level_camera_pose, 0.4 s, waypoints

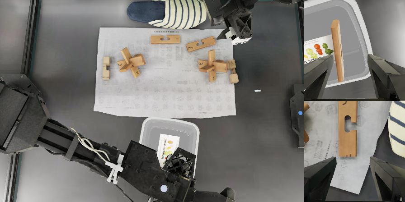R 176 726 377, -35 94 -6, -31 -5 95, 41. L 25 653 -48, -2 100 1, -42 0 -91, 41. Camera 790, -2 98 22, 100 2 0
R544682344465594494469495595041 L506663238498600501458500409041

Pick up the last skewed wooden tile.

R545686344464593490471499596041 L506663238498600501458500409042
